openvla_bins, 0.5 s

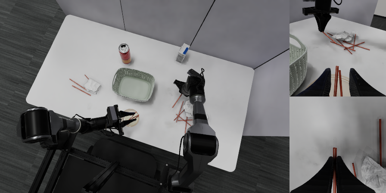R 208 -26 909, 1 13 99, 82 57 -8, 2. L -56 98 822, 94 -15 32, 25 92 -30, 23. Camera 945, 0 -22 -98

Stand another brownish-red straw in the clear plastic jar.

128 128 128 127 129 128 0 128 128 128 128 128 128 60
